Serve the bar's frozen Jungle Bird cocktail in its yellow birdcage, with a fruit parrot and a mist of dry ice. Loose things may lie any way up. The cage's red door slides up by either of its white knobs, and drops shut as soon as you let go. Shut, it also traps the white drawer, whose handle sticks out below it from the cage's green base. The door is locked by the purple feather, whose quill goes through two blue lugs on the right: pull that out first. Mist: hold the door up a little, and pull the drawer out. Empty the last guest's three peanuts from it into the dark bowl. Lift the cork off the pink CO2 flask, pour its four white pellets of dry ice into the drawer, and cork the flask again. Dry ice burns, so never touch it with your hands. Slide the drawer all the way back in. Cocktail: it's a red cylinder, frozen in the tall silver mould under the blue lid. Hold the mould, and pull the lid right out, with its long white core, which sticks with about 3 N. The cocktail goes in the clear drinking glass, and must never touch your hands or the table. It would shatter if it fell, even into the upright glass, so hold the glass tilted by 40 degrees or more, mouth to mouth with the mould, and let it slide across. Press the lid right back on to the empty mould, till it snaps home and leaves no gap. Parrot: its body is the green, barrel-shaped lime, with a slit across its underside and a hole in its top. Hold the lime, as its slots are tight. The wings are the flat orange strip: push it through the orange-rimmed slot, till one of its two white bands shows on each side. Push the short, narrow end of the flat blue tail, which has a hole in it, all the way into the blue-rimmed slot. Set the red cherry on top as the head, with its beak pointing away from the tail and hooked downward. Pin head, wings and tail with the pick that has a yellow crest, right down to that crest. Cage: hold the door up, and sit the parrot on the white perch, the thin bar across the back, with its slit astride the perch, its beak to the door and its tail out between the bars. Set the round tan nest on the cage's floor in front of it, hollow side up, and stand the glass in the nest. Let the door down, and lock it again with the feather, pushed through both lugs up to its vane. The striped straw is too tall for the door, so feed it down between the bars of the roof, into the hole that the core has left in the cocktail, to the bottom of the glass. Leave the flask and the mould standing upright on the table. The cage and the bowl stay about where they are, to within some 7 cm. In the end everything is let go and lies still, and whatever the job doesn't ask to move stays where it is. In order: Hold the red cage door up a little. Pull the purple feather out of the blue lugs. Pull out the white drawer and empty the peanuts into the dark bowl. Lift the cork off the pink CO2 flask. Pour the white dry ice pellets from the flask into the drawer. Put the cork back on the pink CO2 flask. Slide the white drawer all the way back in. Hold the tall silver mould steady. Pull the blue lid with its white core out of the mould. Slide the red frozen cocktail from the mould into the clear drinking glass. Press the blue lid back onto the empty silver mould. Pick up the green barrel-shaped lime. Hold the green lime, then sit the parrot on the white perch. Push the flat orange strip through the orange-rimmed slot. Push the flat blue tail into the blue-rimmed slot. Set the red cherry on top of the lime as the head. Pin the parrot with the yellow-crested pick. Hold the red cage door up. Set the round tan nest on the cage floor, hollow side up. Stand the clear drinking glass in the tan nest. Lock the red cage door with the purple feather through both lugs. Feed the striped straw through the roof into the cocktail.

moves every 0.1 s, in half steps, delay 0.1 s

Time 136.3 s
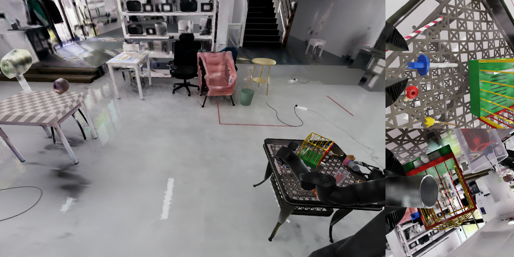C537 R779742466431503572527408529041e889693400 L673754476550578537560500420041e651683372

hold
L513516506501500498500
L519528511
L518532510503502499500
L512524508
L508522507
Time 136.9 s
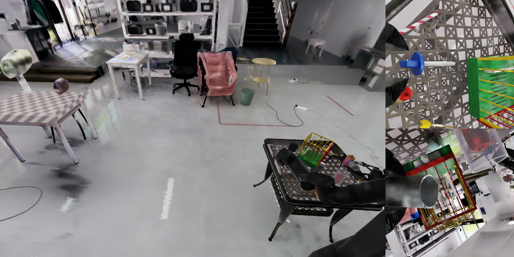C537 R779742466431503572527408529041e889693400 L676758478551577537559500419041e653686373

L508516507
L507514505
L504512506
L504514506
L506512506
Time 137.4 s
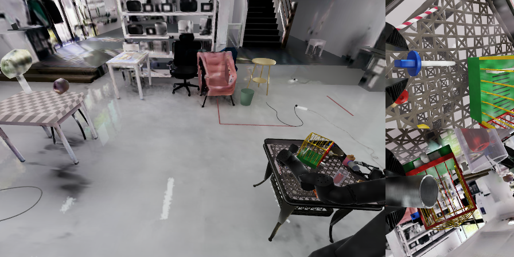C537 R779742466431503572527408529041e889693400 L679762480552577537559500419041e655688375

L504510506
L501504503500500500460
L497502501500500500460
L497500501502500501471
L499500502500500500490
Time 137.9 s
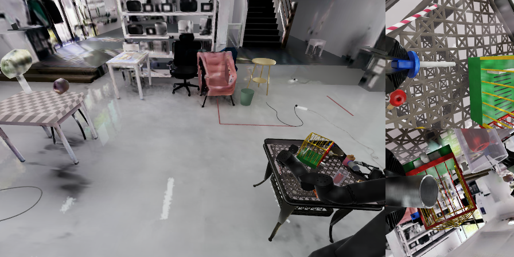C537 R779742466431503572527408529041e889693400 L679764480552577537559500419012e655688376

L500500500500500500490
L498500499500500500490
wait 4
L500476500
L501452496
L522436480498496499490
L540436463497492497490
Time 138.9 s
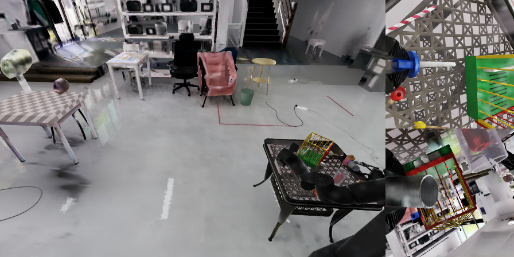C537 R779742466431503572527408529041e889693400 L680758479551578537560498420012e654686374

L551450452497494497490
L547464451494496498490
L544466452494494498490
L530476468
L531476466496498499490
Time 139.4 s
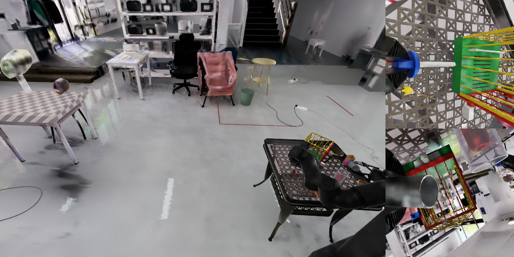C537 R779742466431503572527408529041e889693400 L691746467551578537565493424012e648679363

L540470459494494498490
L545464456496494499490
L530476468496496499490
L530478468496496499490
L539472461494492498490
